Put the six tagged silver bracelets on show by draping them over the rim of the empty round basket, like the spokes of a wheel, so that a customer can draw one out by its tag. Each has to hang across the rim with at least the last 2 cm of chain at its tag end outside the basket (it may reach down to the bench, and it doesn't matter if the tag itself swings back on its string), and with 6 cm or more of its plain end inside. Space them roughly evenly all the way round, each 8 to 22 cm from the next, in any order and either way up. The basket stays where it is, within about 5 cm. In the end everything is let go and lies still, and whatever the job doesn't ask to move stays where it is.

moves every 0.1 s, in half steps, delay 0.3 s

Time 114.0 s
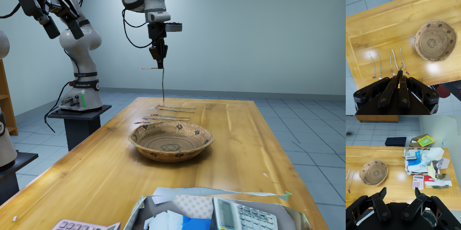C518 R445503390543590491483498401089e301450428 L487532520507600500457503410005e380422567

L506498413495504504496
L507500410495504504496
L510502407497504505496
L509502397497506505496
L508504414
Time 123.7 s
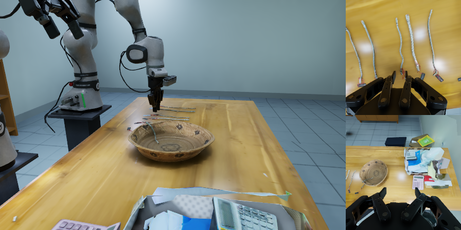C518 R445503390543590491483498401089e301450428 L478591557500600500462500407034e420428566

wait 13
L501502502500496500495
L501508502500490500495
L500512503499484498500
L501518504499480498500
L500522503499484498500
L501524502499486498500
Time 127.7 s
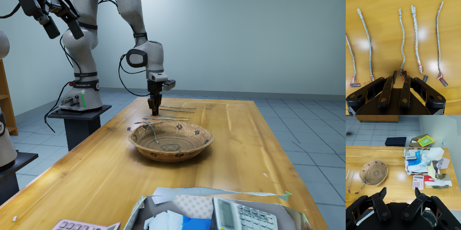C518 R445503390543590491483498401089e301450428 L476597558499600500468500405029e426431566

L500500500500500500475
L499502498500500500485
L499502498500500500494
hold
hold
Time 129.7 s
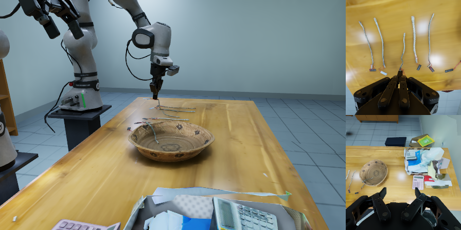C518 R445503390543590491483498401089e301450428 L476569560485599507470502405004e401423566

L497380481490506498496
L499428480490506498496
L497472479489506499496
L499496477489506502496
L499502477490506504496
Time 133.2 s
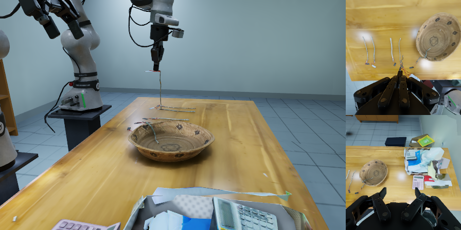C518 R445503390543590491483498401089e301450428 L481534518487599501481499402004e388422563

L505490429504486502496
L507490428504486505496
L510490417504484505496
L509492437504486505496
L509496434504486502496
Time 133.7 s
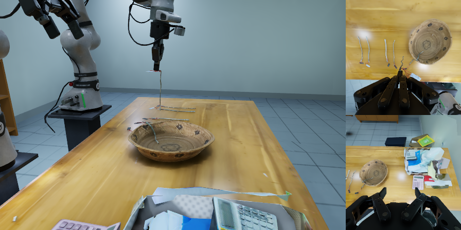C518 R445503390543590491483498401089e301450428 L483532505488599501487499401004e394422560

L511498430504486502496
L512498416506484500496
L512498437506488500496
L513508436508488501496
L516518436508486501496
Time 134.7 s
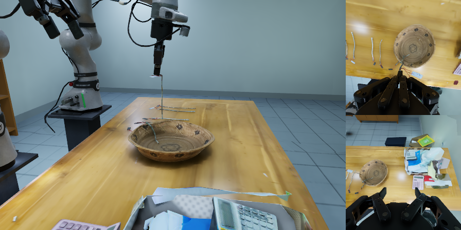C518 R445503390543590491483498401089e301450428 L484534476485599499500499400004e411427553

L518572423503482495496
L515574426502482493496
L496572435501484492496
L479568442502484490496
L467562449502486487496
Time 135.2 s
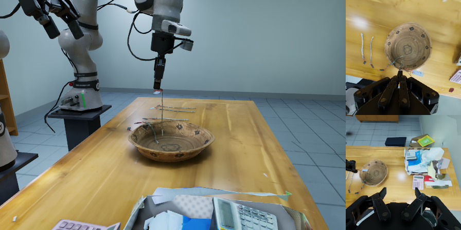C518 R445503390543590491483498401089e301450428 L485546463484599499508501400004e422432547

L450554461503488485496
L437550476504490483496
L426548485503490482496
L423544490504490480496
L421540494503490479496
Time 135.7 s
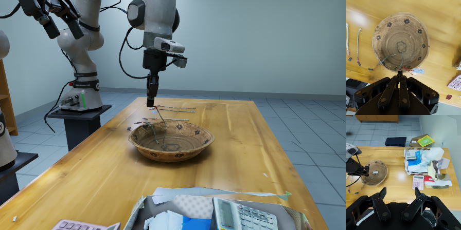C518 R445503390543590491483498401089e301450428 L477558452487599499515501401004e425436541

L425532499503492479496
L425530502502494477496
L426528503503494476496
L433524505502494477496
L440528504502496477496
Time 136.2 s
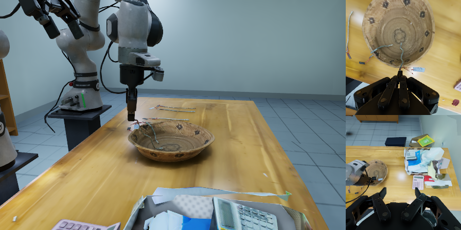C518 R445503390543590491483498401089e301450428 L461568447494600501518502402004e422436537

L450530506500496479496
L460530506500496482496
L473522505498496486496
L483524504496498490496
L491526502495498491496
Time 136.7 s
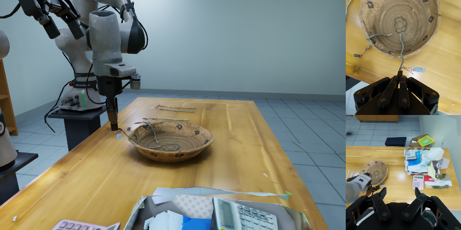C518 R445503390543590491483498401089e301450428 L449575446503600504519503402004e418436534

L494528502496498493496
L494526502496498493496
L493524501498498494496
L493520498496498495496
L493514498495498494496
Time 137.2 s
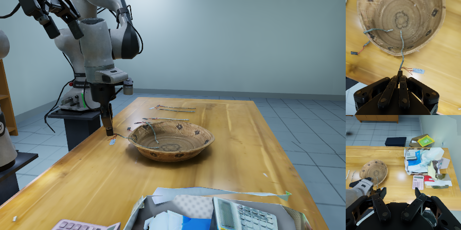C518 R445503390543590491483498401089e301450428 L446579447505600504520503402004e418437531

L497512497495498494529
L499514498495498494529
L497510500496498495527
L498506501496498495518
L500502500496498495509
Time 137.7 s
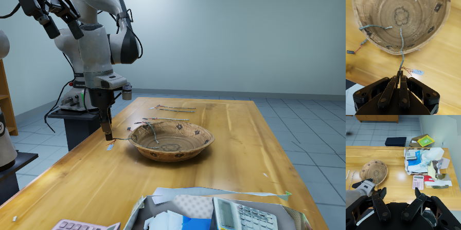C518 R445503390543590491483498401089e301450428 L445583446506600504520503402016e419439530

L499498498496498495500
L499498498495498494500
L499498498495498494500
hold
L498498504
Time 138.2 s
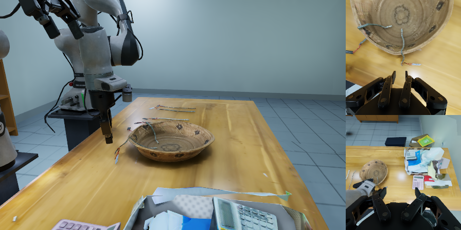C518 R445503390543590491483498401089e301450428 L445584446506600504520502402034e419439529

L500496506
L501494504
L503492503
L501492502
L501494502
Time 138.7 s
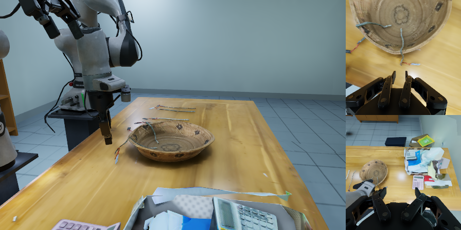C518 R445503390543590491483498401089e301450428 L445585446507600502521500402034e419439529

L500496503
hold
hold
hold
hold
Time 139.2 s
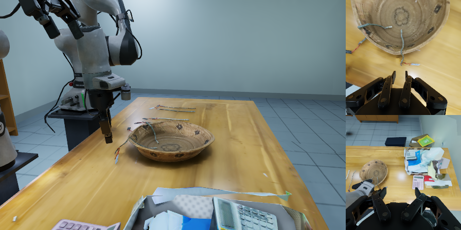C518 R445503390543590491483498401089e301450428 L445583446508600502521500402034e418438530

hold
L500474503501502502500
L502446506
L508414528501506502500
L510388552504510505500
L517402581504514505500
L521424598504514505500
L519452605504514505500
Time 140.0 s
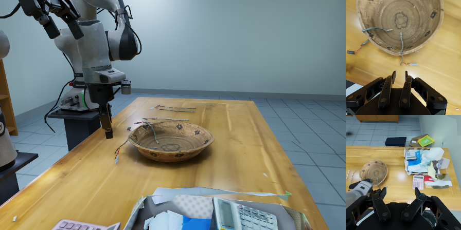C518 R445503390543590491483498401089e301450428 L446575447509600501520499402034e415435534

L516476608505514506500
L515490606505514506500
L515496603502514506500
L510498573500512506500
L513496570498512504500
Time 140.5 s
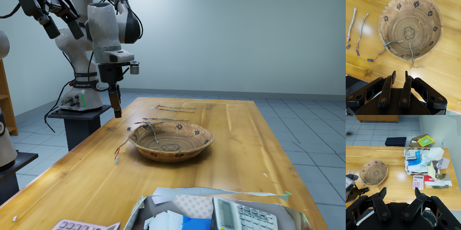C518 R445503390543590491483498401089e301450428 L452566464508600502515501401034e406427546

L517496572497514503500
L524498583497514503500
L518498564497512503500
L521498567497512503500
L520498570495512504500
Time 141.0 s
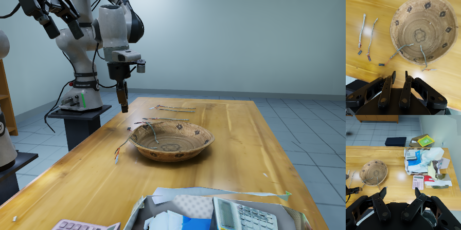C518 R445503390543590491483498401089e301450428 L455566479507600504509503400034e401425552

L525498581495514504500
L520498562497512503500
L521498567496512501500
L522498568496512501500
L525498581497514503500
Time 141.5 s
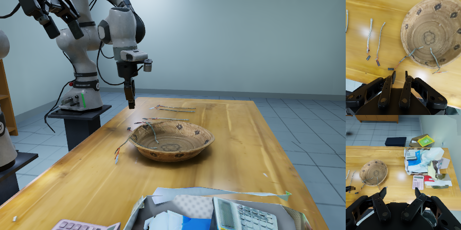C518 R445503390543590491483498401089e301450428 L460567493505600504505504400034e397423556

L521498564497512503500
L522496565496512501500
L524498567496512501500
L527498580496514501500
L521498561496510501500
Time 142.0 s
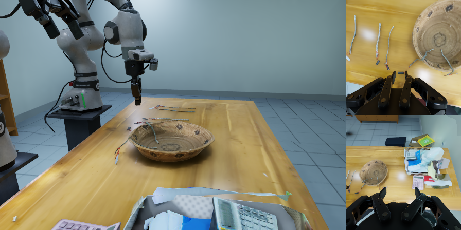C518 R445503390543590491483498401089e301450428 L464567506505600504500504400034e394422560

L522498565496510501500
L524498567497512503500
L528500581497514503500
L522500563497512503500
L524500567496512501500
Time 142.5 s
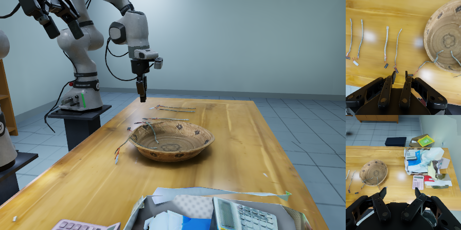C518 R445503390543590491483498401089e301450428 L468567519504600503496503400034e392422564

L526500570496514501500
L531500582497514500500
L524500564497512500500
L525500568498512501500
L527500574500514500500
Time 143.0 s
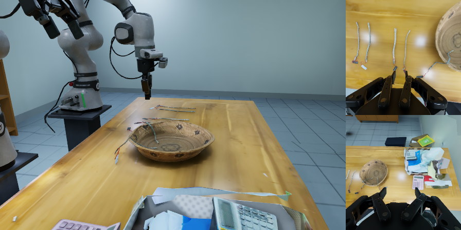C518 R445503390543590491483498401089e301450428 L472568533502600502491502400034e392422566

L533502587500516500500
L526502570500514500500
L527510571500514500500
L529516573500514500500
L532524586501516502500
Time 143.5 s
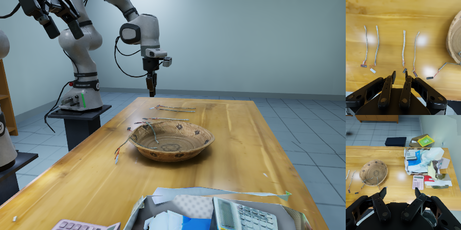C518 R445503390543590491483498401089e301450428 L476568546502600501487501401034e392422569

L528524569501514502500
L529536570500514503500
L533544569500514503500
L538554581500516503500
L535546562501512504500
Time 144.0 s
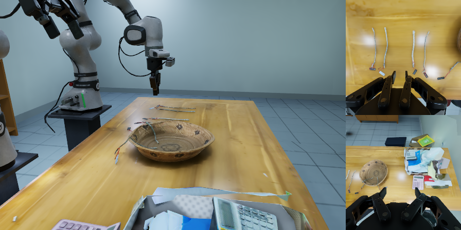C518 R445503390543590491483498401089e301450428 L479570558502600501483501402034e396422570

L535554559501512504500
L536558554501512504500
L535562552500512503500
L533560551500510503500
L528548539500508503500
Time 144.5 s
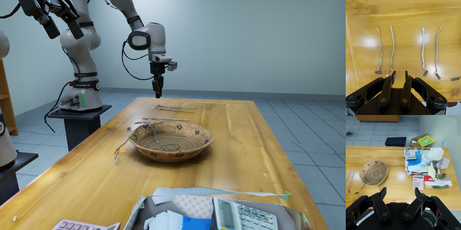C518 R445503390543590491483498401089e301450428 L482577569502600501477501403034e405424570

L526544533500508503500
L525538526500508503500
L524536524500508503500
L522532523498506501500
L521530521498506501500
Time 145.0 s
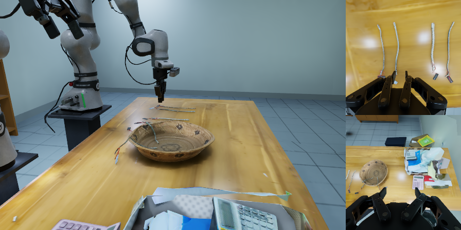C518 R445503390543590491483498401089e301450428 L484584575501600501474501403034e415426569

L519530518498506501500
L519530516498506501500
L517528514498506501500
L518524511498506501500
L515520508498506501500
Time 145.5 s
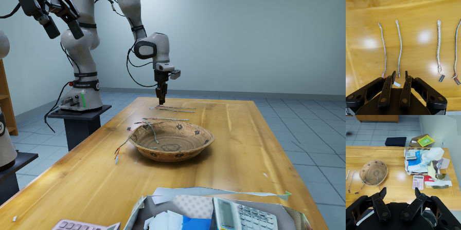C518 R445503390543590491483498401089e301450428 L485588578501600501473502404034e419428569

L515516505
L515514503
L515512503
L514512504
L511512504
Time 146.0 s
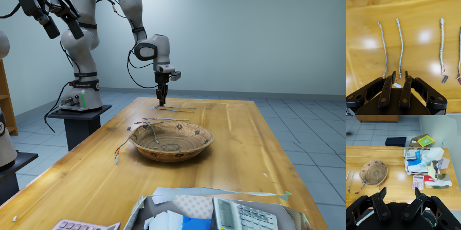C518 R445503390543590491483498401089e301450428 L485589579500600502473502404034e422429569

L508510503
L504506502
hold
hold
hold
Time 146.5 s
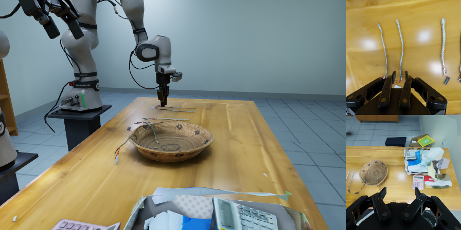C518 R445503390543590491483498401089e301450428 L487591580500600501471501404034e424430569

L499496498
L497496500
L497496500
L497496500
L497496500
L497496500
L497496500
L497496500
L497496500
L497496500
L497498500
L494500500
L494500500
hold
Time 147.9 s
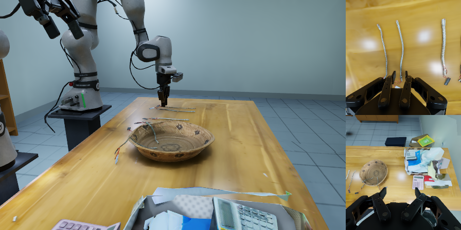C518 R445503390543590491483498401089e301450428 L488591580500600501470501404034e424430569

hold
hold
hold
hold
L500506503500498500495
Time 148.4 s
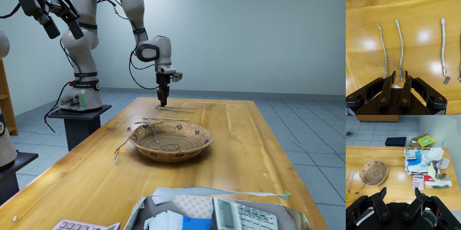C518 R445503390543590491483498401089e301450428 L487591580500600501470501404034e424430569

L498510504500496500495
L497516508
L495520510500496500500
L498522507
L501524504
L503526500
L504526499
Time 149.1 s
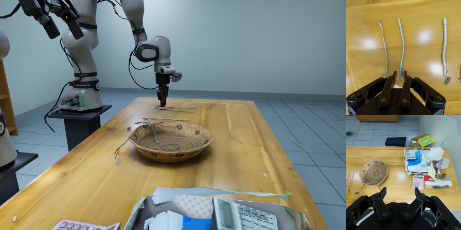C518 R445503390543590491483498401089e301450428 L486591581500600500474500404029e424430569

L504528499
L506528500
L506526500
L507526499
L509524498
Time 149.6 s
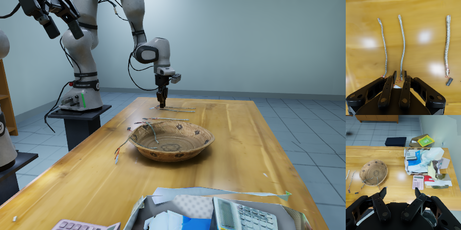C518 R445503390543590491483498401089e301450428 L485594581500600500474500403029e426431570

L510524499
L510526499
L510526499
L511526501
L513526500
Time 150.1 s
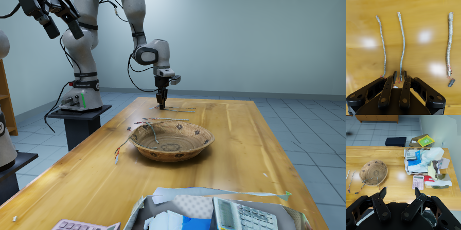C518 R445503390543590491483498401089e301450428 L485595581500600500474501403029e428432570

L513526500
L514526498
L514526498
L500500500500500500500
hold
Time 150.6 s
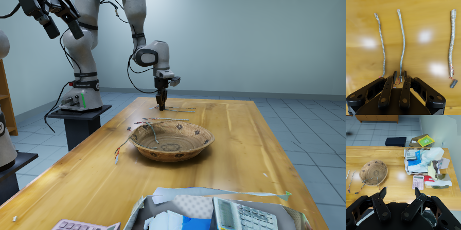C518 R445503390543590491483498401089e301450428 L484597581500600500474501403029e429433570

hold
hold
L500500500500500500472
L500500500500500500472
L500500500500500500475
L499502498500500500484
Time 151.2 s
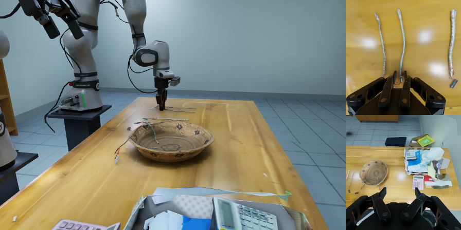C518 R445503390543590491483498401089e301450428 L484597581500600500474500403026e429433570

L499502498500500500494
hold
hold
hold
hold
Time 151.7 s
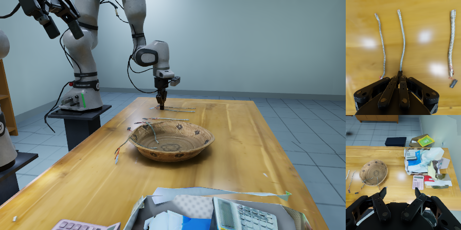C518 R445503390543590491483498401089e301450428 L484597581501600500474501403004e428432570

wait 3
L500474500
L500446500500500497497
L502398499498500494497
L499358496496500493497
L493330492495500494497
L486316493496498495497
L482360494
L480364499
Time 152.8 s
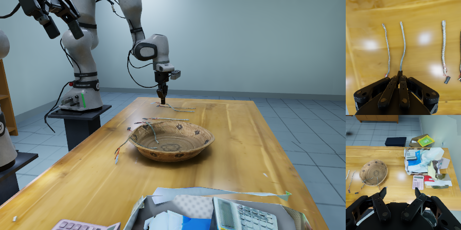C518 R445503390543590491483498401089e301450428 L487583582505600500473501404004e415427571

L480364504
L484348509
L489332512
L493368514506496500497
L493414517506496500497
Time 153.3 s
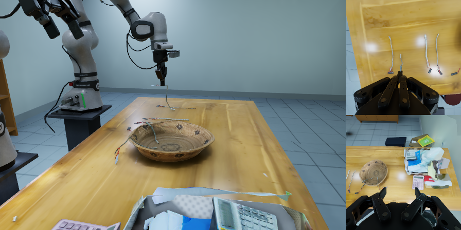C518 R445503390543590491483498401089e301450428 L486558579506600496472498404004e387422573

L492460518507496502497
L492486518508496506497
L493496519508496506497
L494496518508496506497
L497494515507496505497
